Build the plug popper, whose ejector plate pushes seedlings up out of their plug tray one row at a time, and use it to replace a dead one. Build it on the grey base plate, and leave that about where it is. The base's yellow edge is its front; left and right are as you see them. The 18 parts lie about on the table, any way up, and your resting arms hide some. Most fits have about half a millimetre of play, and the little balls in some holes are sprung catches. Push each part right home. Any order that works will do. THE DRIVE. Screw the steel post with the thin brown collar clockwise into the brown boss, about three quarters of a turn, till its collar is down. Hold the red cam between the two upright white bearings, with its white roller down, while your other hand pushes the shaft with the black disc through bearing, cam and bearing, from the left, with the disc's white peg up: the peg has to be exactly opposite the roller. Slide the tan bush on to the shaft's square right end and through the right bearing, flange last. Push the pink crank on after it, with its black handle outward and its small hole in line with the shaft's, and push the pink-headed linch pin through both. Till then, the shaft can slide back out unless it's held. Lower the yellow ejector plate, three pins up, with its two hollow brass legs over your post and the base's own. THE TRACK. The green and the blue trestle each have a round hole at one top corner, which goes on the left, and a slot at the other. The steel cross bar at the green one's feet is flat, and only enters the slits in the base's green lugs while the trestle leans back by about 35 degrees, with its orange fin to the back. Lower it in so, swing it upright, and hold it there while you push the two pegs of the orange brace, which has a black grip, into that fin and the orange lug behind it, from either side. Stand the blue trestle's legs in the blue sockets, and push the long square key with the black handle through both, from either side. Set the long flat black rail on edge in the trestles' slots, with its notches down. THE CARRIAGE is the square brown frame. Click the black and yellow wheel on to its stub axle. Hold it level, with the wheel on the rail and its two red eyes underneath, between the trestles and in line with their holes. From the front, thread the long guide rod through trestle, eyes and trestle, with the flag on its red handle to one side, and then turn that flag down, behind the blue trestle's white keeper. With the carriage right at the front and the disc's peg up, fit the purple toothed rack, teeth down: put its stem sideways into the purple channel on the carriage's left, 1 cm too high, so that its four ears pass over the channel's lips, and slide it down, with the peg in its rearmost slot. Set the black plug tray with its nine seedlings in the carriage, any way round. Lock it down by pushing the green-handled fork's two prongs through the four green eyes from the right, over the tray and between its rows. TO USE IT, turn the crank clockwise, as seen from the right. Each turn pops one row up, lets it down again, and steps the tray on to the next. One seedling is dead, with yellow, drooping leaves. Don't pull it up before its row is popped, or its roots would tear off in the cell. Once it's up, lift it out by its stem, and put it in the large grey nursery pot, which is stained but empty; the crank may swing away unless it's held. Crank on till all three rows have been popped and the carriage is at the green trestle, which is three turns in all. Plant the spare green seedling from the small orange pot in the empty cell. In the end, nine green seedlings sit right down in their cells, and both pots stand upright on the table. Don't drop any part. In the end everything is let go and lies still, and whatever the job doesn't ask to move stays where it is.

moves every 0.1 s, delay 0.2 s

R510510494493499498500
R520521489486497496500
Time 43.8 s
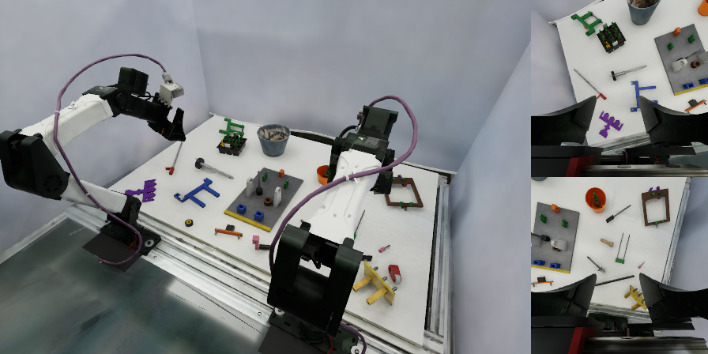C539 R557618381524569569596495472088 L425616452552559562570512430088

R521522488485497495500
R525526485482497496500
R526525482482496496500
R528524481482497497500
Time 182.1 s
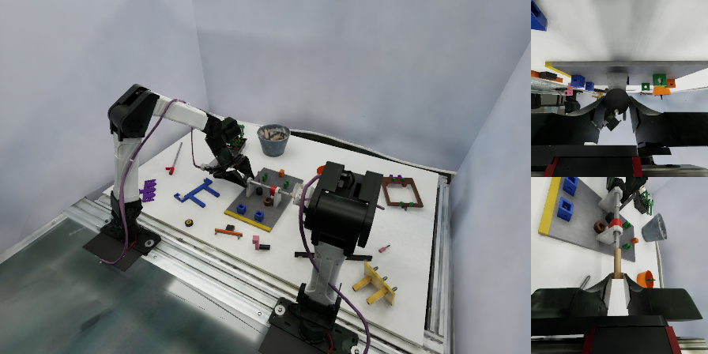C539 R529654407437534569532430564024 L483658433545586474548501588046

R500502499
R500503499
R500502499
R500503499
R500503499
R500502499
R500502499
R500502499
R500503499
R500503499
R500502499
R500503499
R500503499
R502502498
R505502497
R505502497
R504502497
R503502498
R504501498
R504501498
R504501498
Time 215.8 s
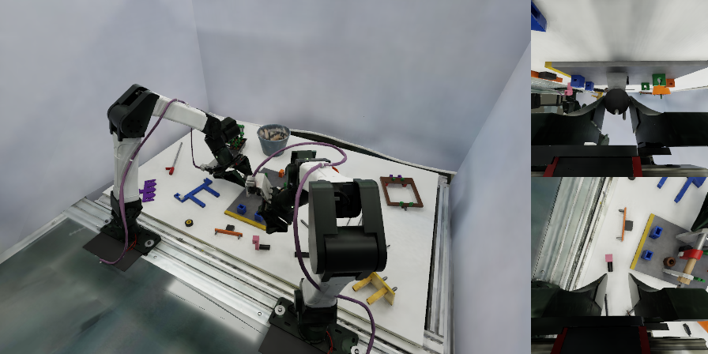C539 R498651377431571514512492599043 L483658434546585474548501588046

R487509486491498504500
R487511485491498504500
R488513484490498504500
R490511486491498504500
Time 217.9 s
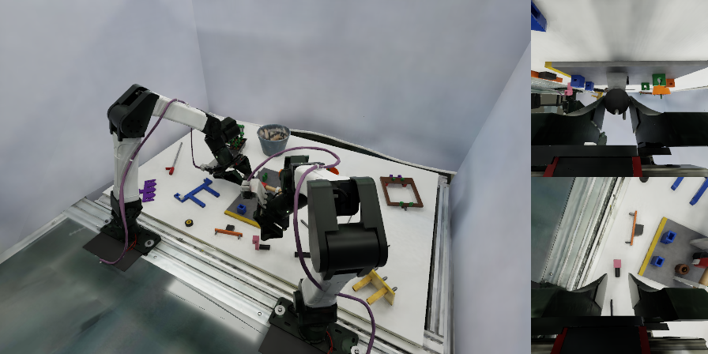C539 R495654373429570508509498600043 L483658434546585474548501588046

R499501498
R499501498
R499501498
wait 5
R496505505501501501500
R492511509
R492511510502501501500
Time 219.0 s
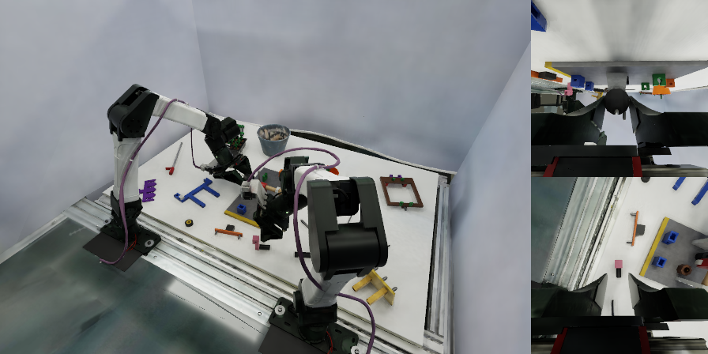C539 R494654373429570507509499600043 L483658434546585474548501588046

R492512510
R493511509503501501500
R494510508
R494509508
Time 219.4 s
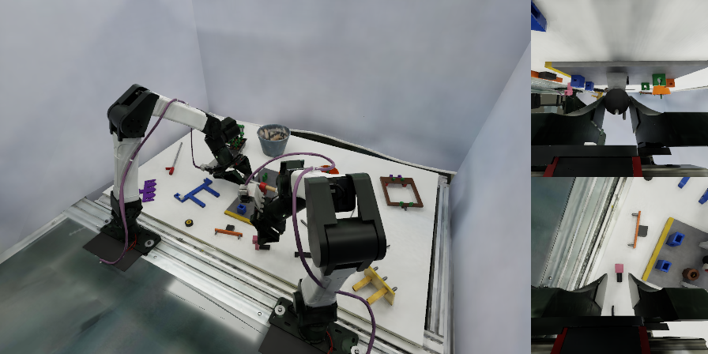C539 R492658373428569506509501600043 L483658434546585474548501588046

R495508508
R495506508
R496506506502501500500
R497506505501500500500
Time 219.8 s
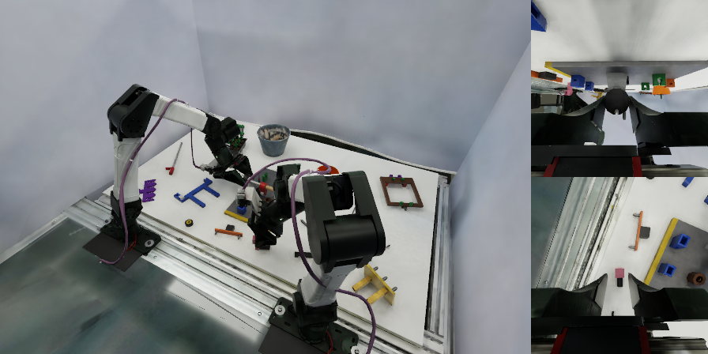C539 R490661373428569506509501600043 L483658434546585474548501588046

R498507503
R498507503
R499504503
R499501505
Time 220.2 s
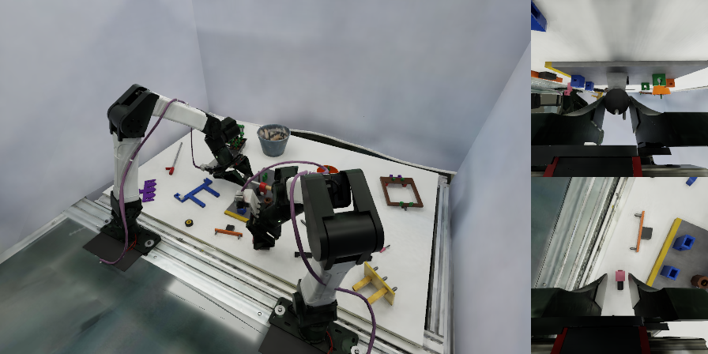C539 R489663372428569505509502600043 L483658434546585474548501588046

R500500507
R500500506
R500500506
R500500506
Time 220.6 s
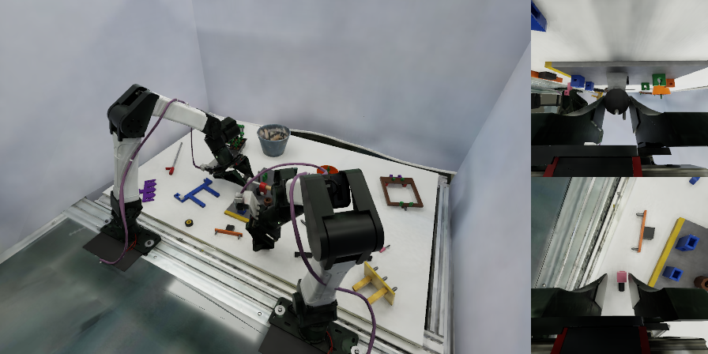C539 R489664372428569505508502600043 L483658434546585474548501588046

R500500505
R501500505
R500500505
R500500505
R501500505
R501500505
R501500505
R501500505
R500500505
R501500505
R501500504
R501500503
R501500503
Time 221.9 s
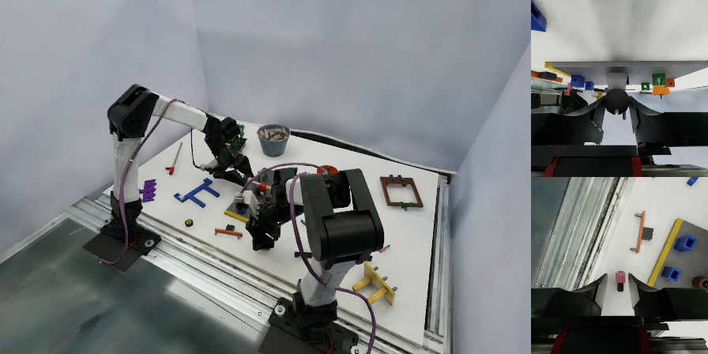C539 R489664372427569505508501600043 L483658434546585474548501588046

R501500503
R501500503
R501500503
R501500503
R501501502
R501500502
hold
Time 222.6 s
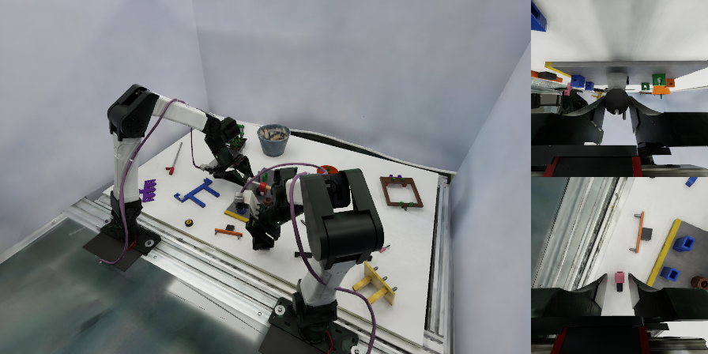C539 R489664373427569506508501600043 L483658434546585474548501588046

hold
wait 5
R501500501500500499460
R501500501500500499460
R501500501500500499469
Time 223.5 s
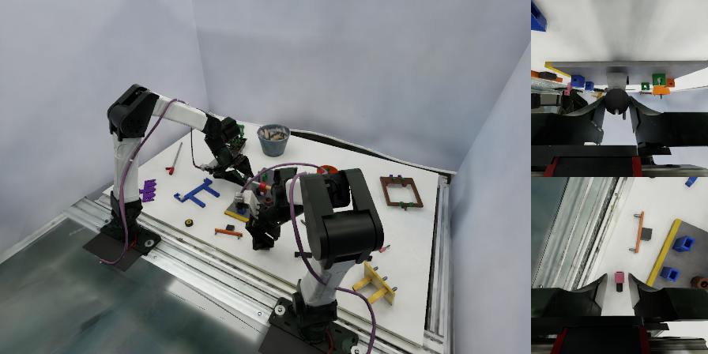C539 R489664373427568506508500600037 L483658434546585474548501588046

R501500501500500499482
R501500501500500499482
R501499501500500499482
hold
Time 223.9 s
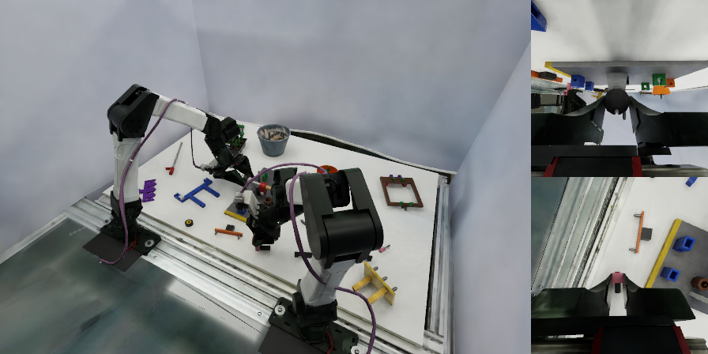C539 R489664373427569506508501600018 L483658434546585474548501588046

hold
hold
hold
hold
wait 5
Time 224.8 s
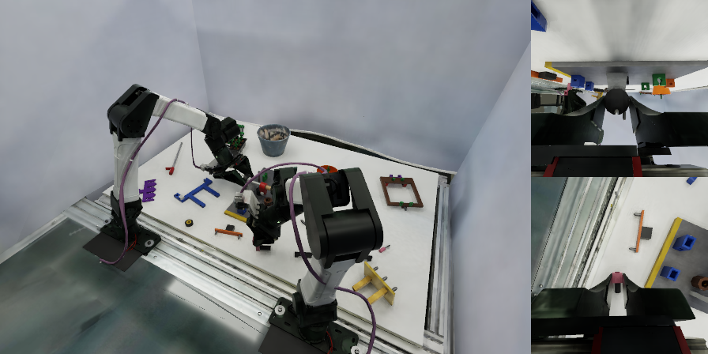C539 R489664373428569506509501600018 L483658434546585474548501588046

hold
R504487497498501500490
R509474494496501499490
R519463505496504500490
R528457515497508501490
R540459523499513502490
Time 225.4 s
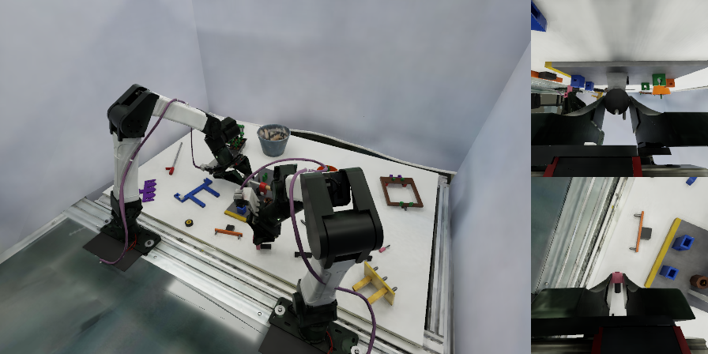C539 R490660373428570504509503600018 L483658434546585474548501588046

R545462524499515503490
R542474521499514503490
R537483520499511504490
R531489519500509504490
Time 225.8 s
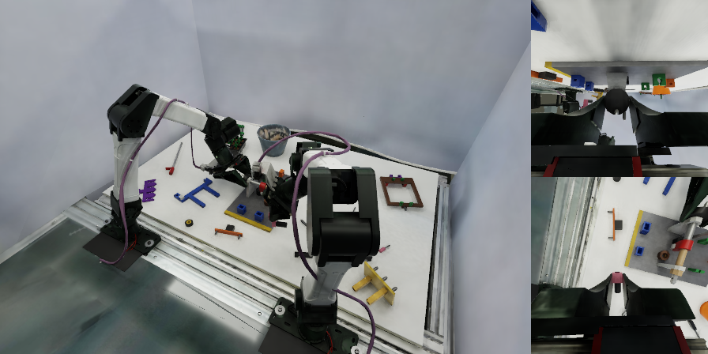C539 R503647384431570518525499597018 L483658434546585474548501588046

R522492514501507504490
R520496519503507504490
R520499525504506504490
R524502533505507503490
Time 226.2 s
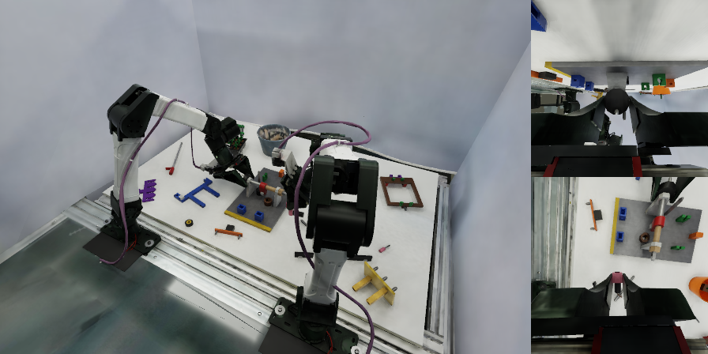C539 R515644391434570526536499593018 L483658434546585474548501588046

R521502532506506503490
R517508533505506503490
R513514534504506503490
R512518536502506504490
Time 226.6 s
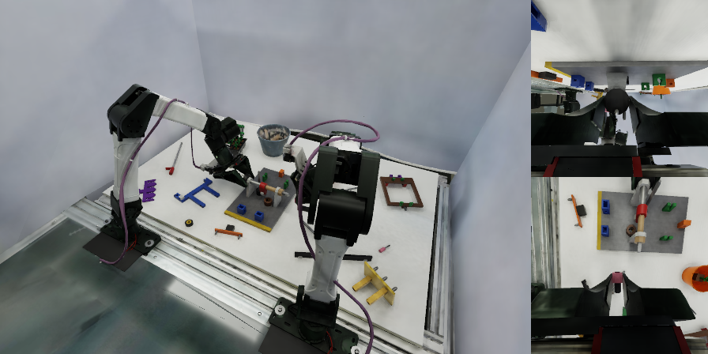C539 R522645398436570532542498590018 L483658434546585474548501588046

R510517530502506504490
R504513525501505504490
R498509521502503503490
R495509519501502503490
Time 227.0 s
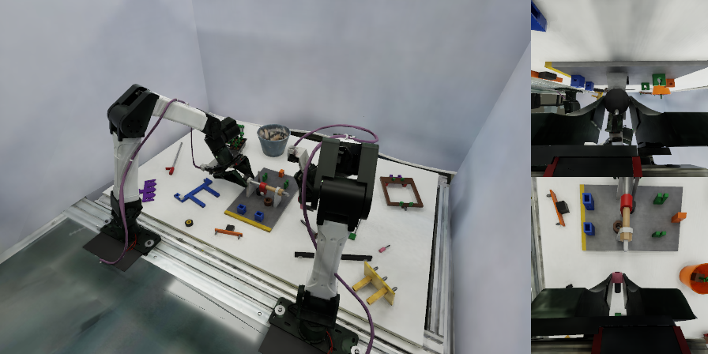C539 R525652406437570533546499589018 L483658434546585474548501588046

R493510516
R493506512
R490502510
R489499508501500501490
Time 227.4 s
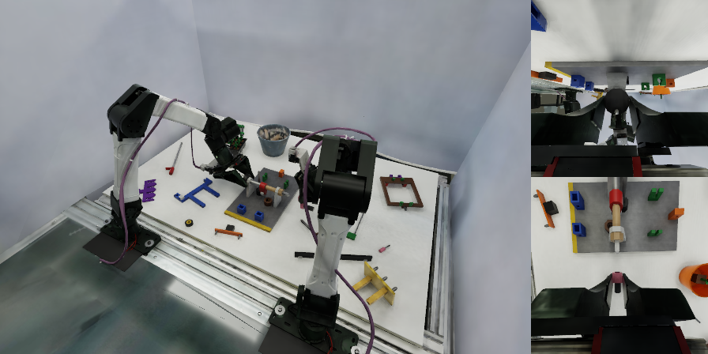C539 R525656410437570534548500588018 L483658434546585474548501588046

R488499508
R487500507500499501490
R491501506
R494501504
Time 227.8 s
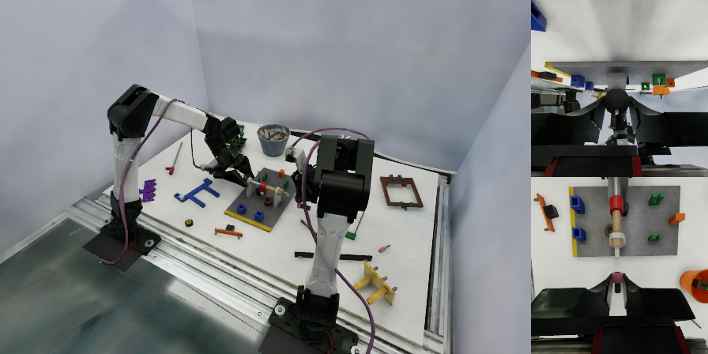C539 R523656411436569534547500588018 L483658434546585474548501588046

R496502501499501501490
R497501501
R497501501
R497501501
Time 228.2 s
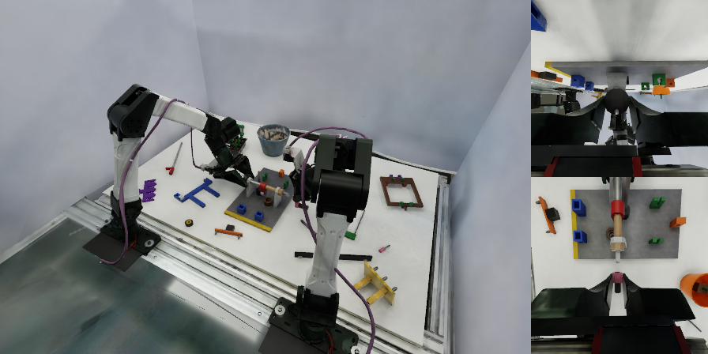C539 R522656411436569533547501588018 L483658434546585474548501588046

R497501501
R497501501
R497501501
R498501501
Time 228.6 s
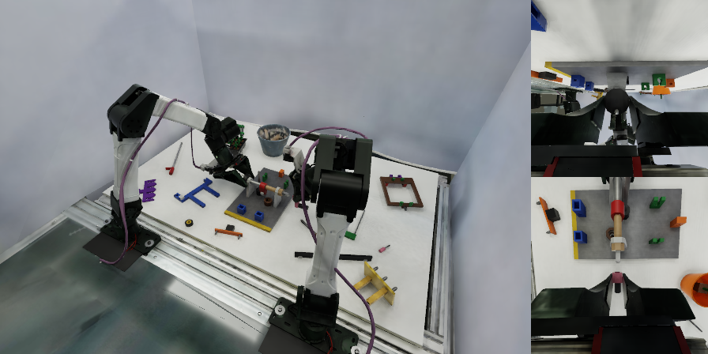C539 R521656411436569533547501588018 L483658434546585474548501588046

hold
hold
hold
hold
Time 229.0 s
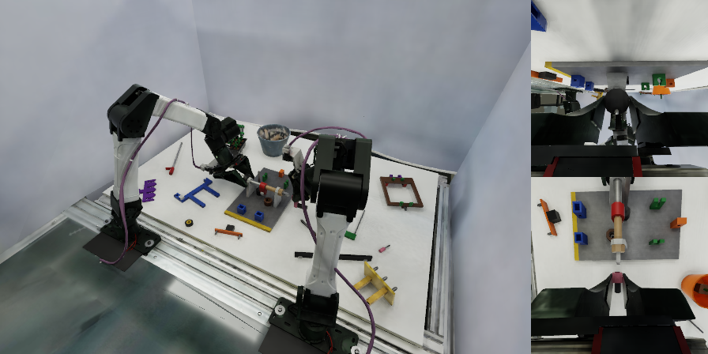C539 R521656412436569533547502588018 L483658434546585474548501588046

hold
R499502499
R500502499
R500502498
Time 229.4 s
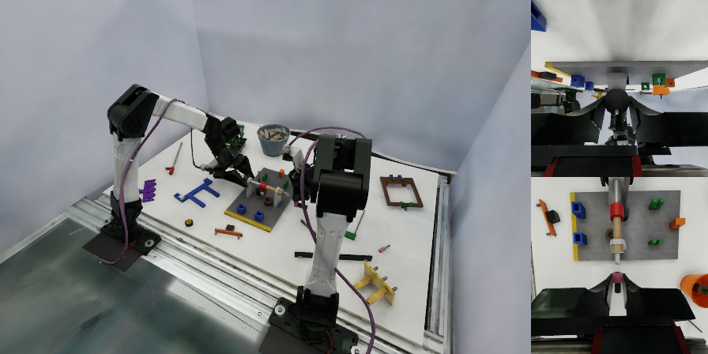C539 R521656412436569534547501588018 L483658434546585474548501588046

R499502498
R499502498
R498501501501499501490
R497500503503499502490
R496500505504499503490
R495502502504500504490
R494504497502500505490
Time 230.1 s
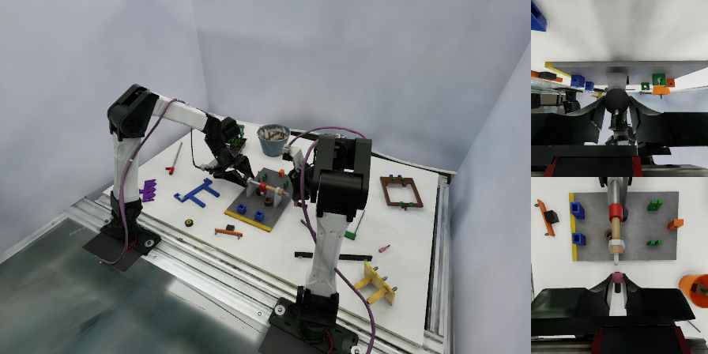C539 R521656413436569535547499588018 L483658434546585474548501588046

R493504495501499505490
R494499496501499504490
R495496498501499504490
R495497497501499504490
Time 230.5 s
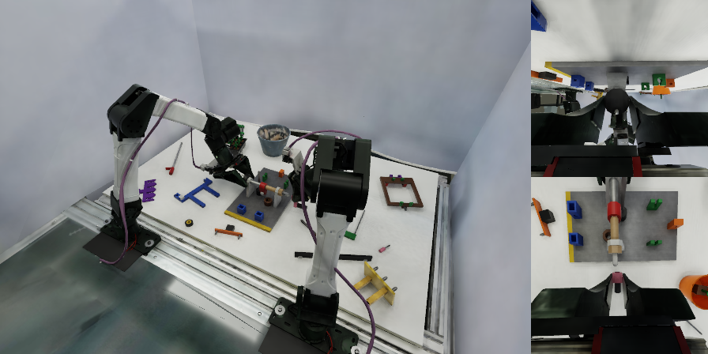C539 R521658413436568536548498588018 L483658434546585474548501588046

R495497497501499504490
R495497497501499504490
R495497496500499504490
R495497496500499504490
R495497496500499504490
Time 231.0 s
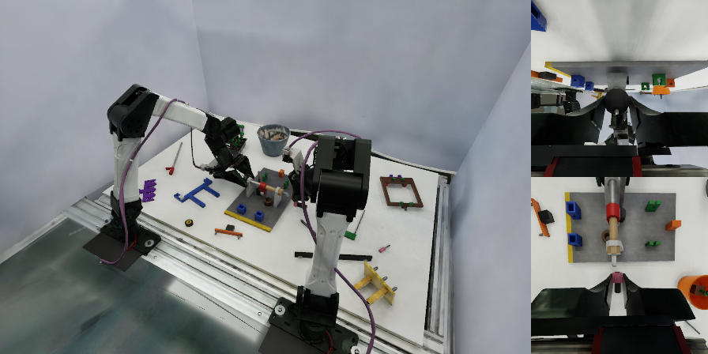C539 R521658414436567537548497588018 L483658434546585474548501588046

R495497496500499504490
R495497496500499504490
R495497496500499504490
R496498496500499503490
R497499496
R498499497
R499498498
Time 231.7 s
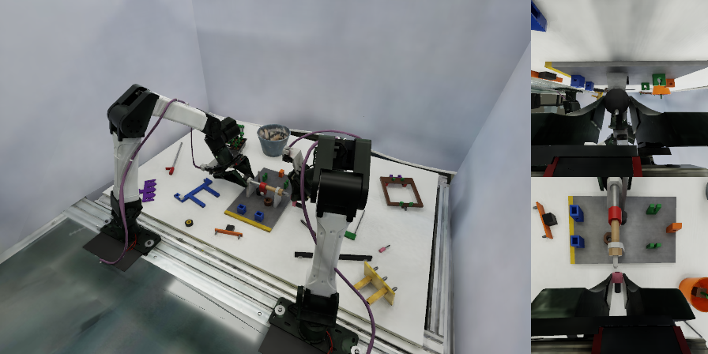C539 R520657413434566536547499588018 L483658434546585474548501588046

R500498498
R500498498
R500498498
R500498498
R500498498
R500498498
R500498499
R500498499
R500497500
R499497500
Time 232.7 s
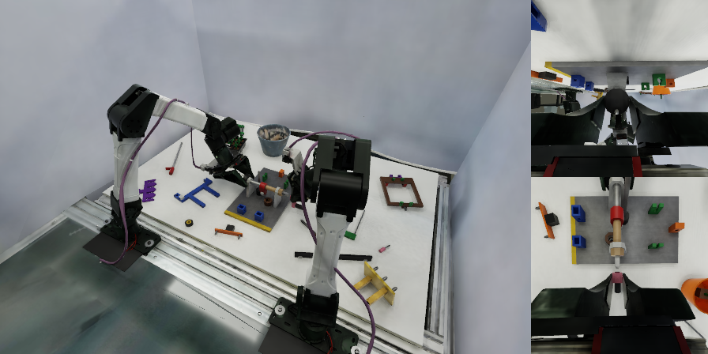C539 R519658413433565536547500588018 L483658434546585474548501588046

R497497501
R497497501
R497497501
R498496502
R498496502
R499496502
R500496502
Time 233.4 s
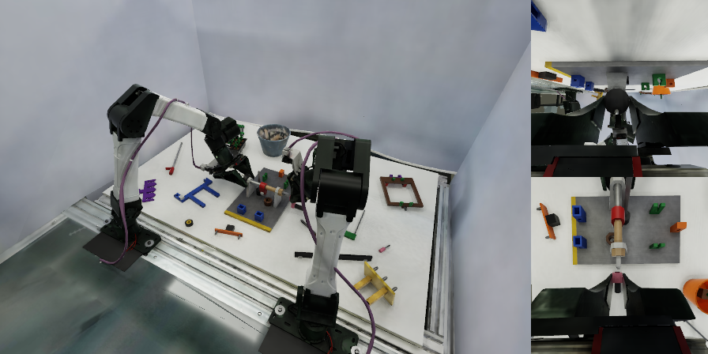C539 R519658412433565535547500588018 L483658434546585474548501588046

R500497502
R500497502
R500497502
R500497502
R500497502
R500497502
R500498502
R500499502
hold
R499500502
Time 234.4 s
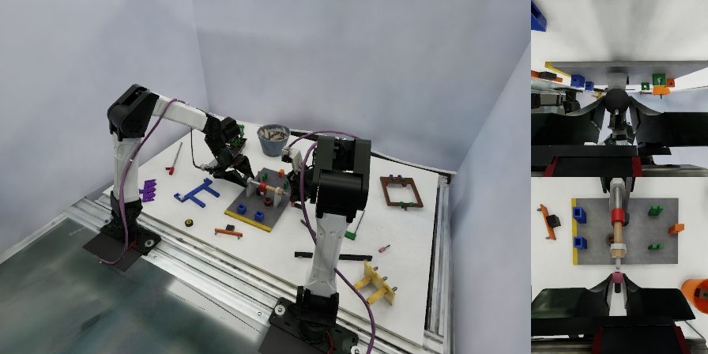C539 R519657413433565536547499588018 L483658434546585474548501588046

R499500502
R499500502
hold
hold
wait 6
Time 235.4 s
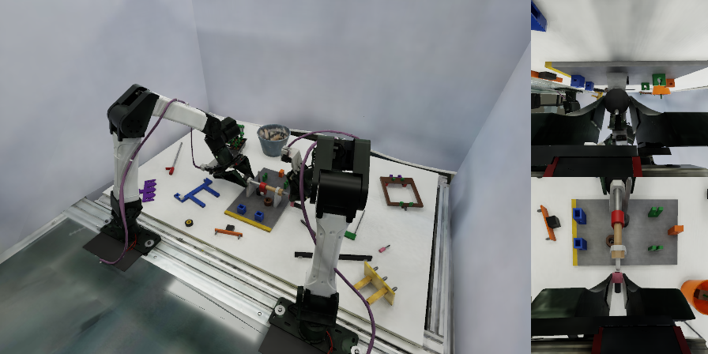C539 R518657413433565536547499588018 L483658434546585474548501588046

hold
R499500502
R498500503
R497500503
R497500504
R498500504
R497500504
R496500503
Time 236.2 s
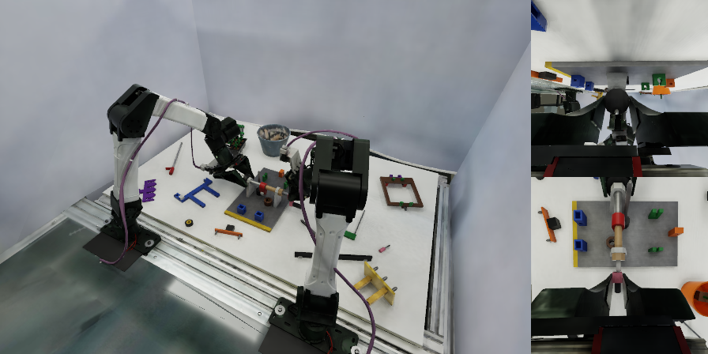C539 R517657414433565536547499588018 L483658434546585474548500588046

R496500503
R496500503
R497500502
R497500502
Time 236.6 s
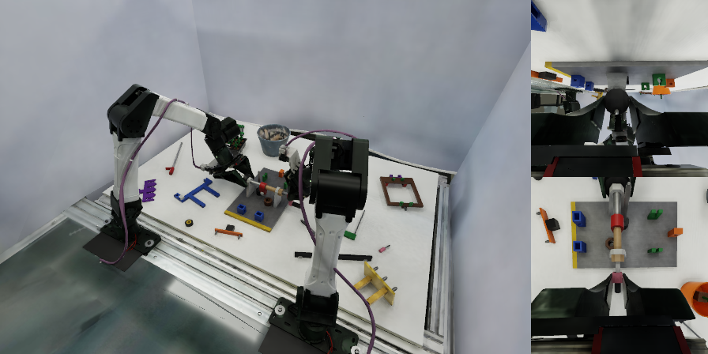C539 R517657414434565537547499588018 L483658434546585474548500588046

R497500502
R497500502
R497500502
R497500502
R497500502
R497500501
R497500501
R498499501
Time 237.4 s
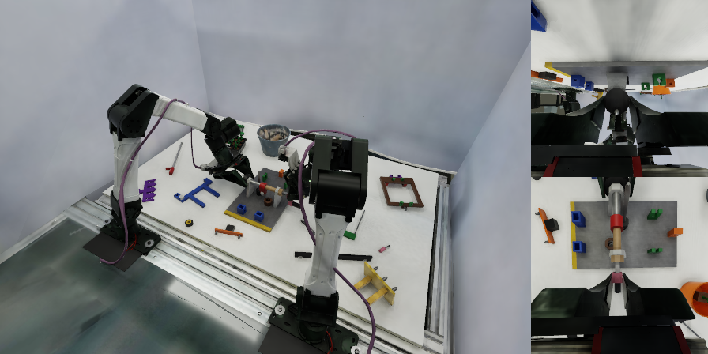C539 R517657414434566537548499588018 L483658434546585474548500588046

R498499501
R498499501
R498499501
R498499501
R498499501
R498499501
R498499501
R498499501
R498499501
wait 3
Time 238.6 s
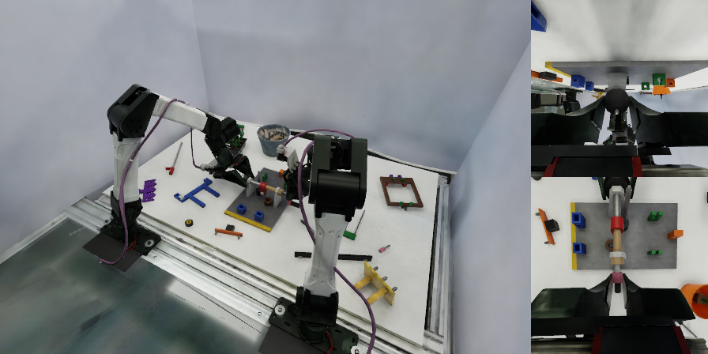C539 R516657415434566536547499588018 L483658434546585474548500588046

R499500501 L502500499
R497499503 L504500497
R495499504 L505501496
R494499504 L506500496
R493500504 L506501496
R493500505 L505500496
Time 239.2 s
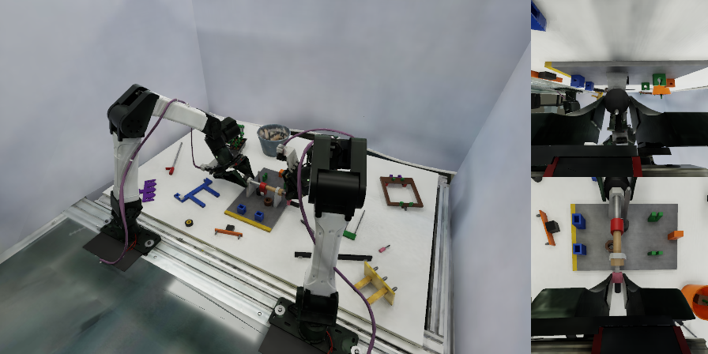C539 R515657415434566536547499588018 L483658433546585474548500588046

R493500505 L505500496
R493500505 L505501496
R493500504 L505500497
R492500503 L505500496
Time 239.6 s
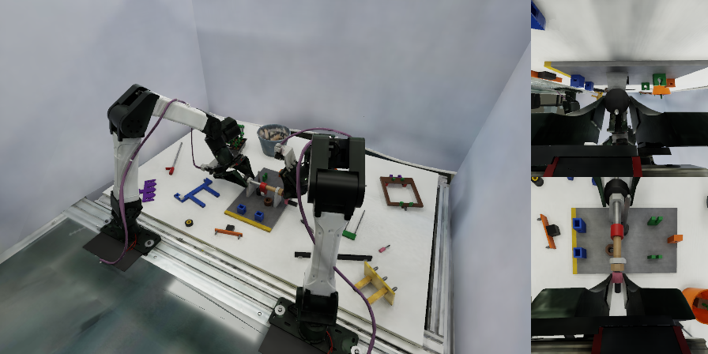C539 R513657416433565536547499588018 L483658433546585475548500588046

R494501503 L505501496
R495500502 L505500497
R495500502 L505500497
R495500502 L505500497
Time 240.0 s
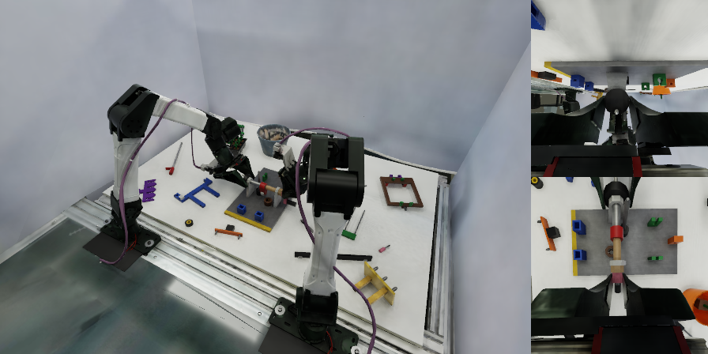C539 R513657417434566536548500588018 L483658433546585475548500588046

R495500502 L505500497
R494500502 L505500496
R495500502 L505500497
R495500502 L505500497
R495499502 L505500497
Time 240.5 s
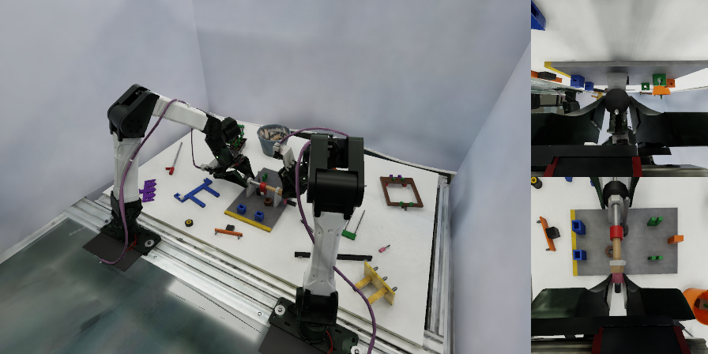C539 R513657417434566536548500588018 L483658433545585475548500588046

R495499502 L505500497
R495499502 L505500497
R495499502 L504500497
R495500502 L505500497
R495499502 L504500497
R495500502 L505500497
R498500501 L503500498
R500500500501500500490 L501500499
R503500498500500500490 L500500500
R503500498
R503500498500500500520
R503500498500500500520
R503500498500500500519
R507501499
R509502499
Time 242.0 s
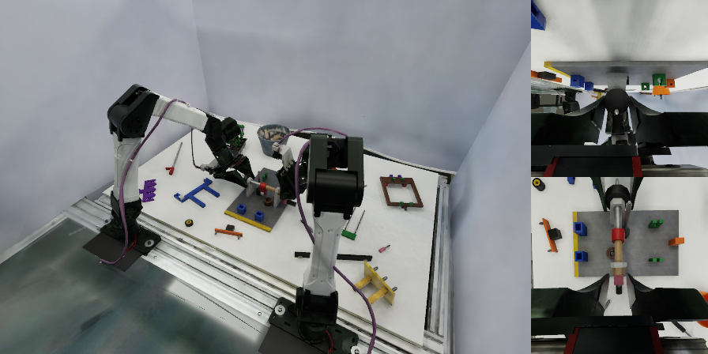C539 R511657416433565535547501588036 L483658433545585475548501588046

R508502499
R508502499
R508502499
R508502499
R508502499
R508502499
R507502499
R507502499
R506502499
R505501499
R503502498
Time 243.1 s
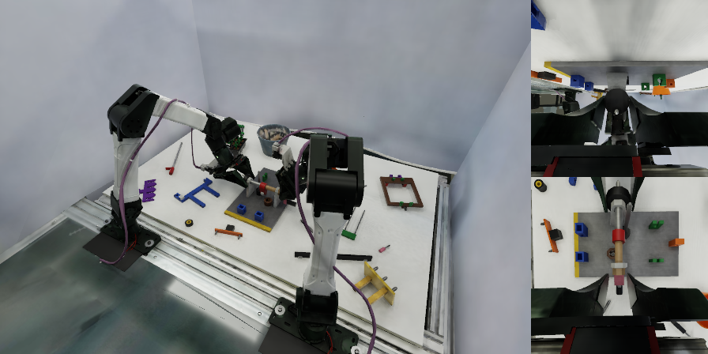C539 R511657417433565536547501588037 L483658433545585475548501588046

R502501498
R502501498
R502501498
R502502498
R502501498
R502501498
R502501498
R502501499
R502501499
R502501499
R502495495497501499500
R502489491495502499500
R506480492494505498500
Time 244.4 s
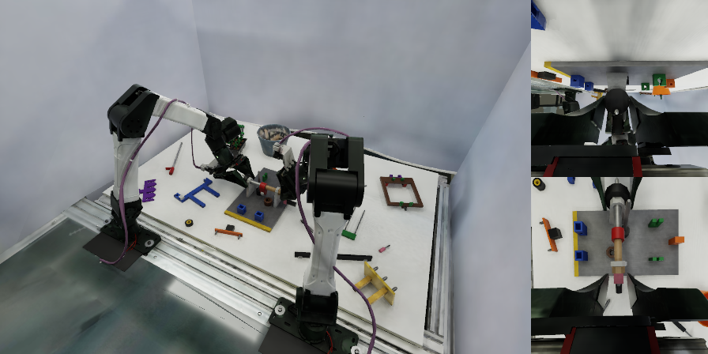C539 R512657416433565536548501588037 L483658433545585475548501588046

R510470497495508497500
R519466500496514496500
R527466500495519495500
R534478493493524495500
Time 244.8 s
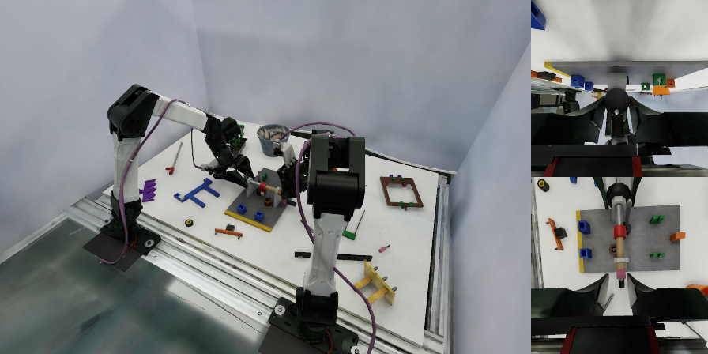C539 R514653415435568535550504586037 L483658433545585475548501588046

R537486488491527495500
R538493487492528495500
R538497487492529496500
R537503485492530496500
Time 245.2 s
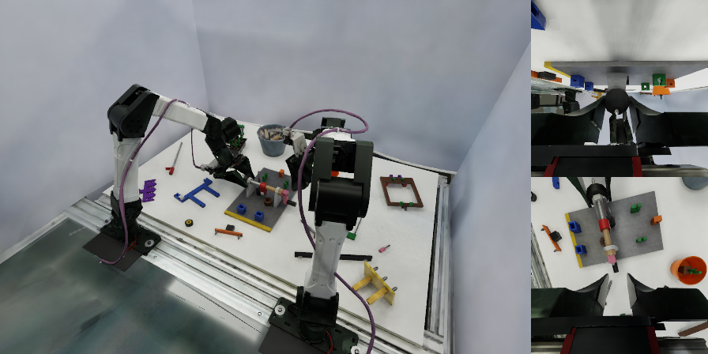C539 R523645414447572545566503575037 L483658433545585475548501588046

R537506485493530496500
R537508485495531496500
R537507486497531496500
R537507487498531497500
